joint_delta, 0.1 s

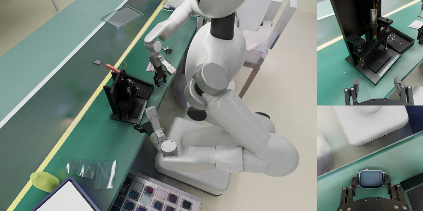R joints 68 44 -102 -102 -8 -10 70, 271 -134 348, -26 11 -96, 38 92 0, 56. L joints 66 22 -29 -127 -21 -6 -43, 232 237 469, 72 -58 -39, -63 -77 -3, 71. Camera 1 640 1249, 20 -54 -82, -94 -35 0

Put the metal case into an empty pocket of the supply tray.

R499502504494496504502502 L483558534490539532478484
